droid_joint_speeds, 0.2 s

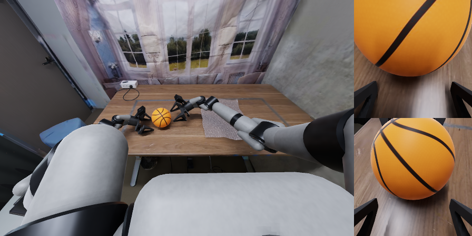R joints -33 14 -34 -72 5 1 -75, 547 77 61, -20 84 -50, 97 23 1, 89. L joints -2 52 -5 -97 21 -1 -72, 509 215 20, 18 -85 -50, -98 -21 1, 89. Torso joints 657. Base. Camera 66 60 523, 70 -1 -71, -1 -100 0

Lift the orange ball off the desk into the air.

[0.01, -0.08, -0.03, 0.03, -0.05, 0.00, 0.05, 0.01, -0.06, -0.11, -0.09, -0.03, -0.09, 0.07, 0.08, 0.01, 0.000, 0.000, 0.000, 0.00]
